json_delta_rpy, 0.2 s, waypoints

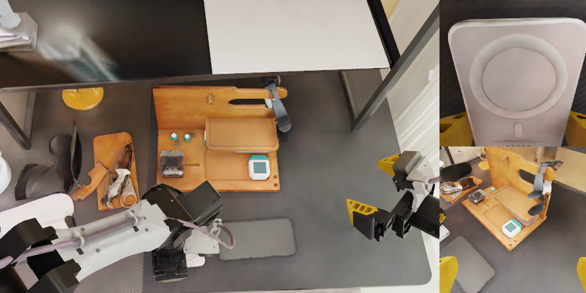R 242 -309 236, 64 64 -42, 71 -71 -1, 94. L 186 35 16, -1 2 -100, -100 -10 1, 66. Camera -2 0 889, 44 -8 -90, -4 -100 7

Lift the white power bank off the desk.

{"right": {"position": {"x": 0.1, "y": -0.1, "z": 0.2}, "rotation": {"roll": -0.1, "pitch": 0.0, "yaw": 0.0}}, "left": {"position": {"x": 6.7, "y": -6.6, "z": 33.0}, "rotation": {"roll": -7.6, "pitch": -3.1, "yaw": -0.2}, "grip": 0.54}}
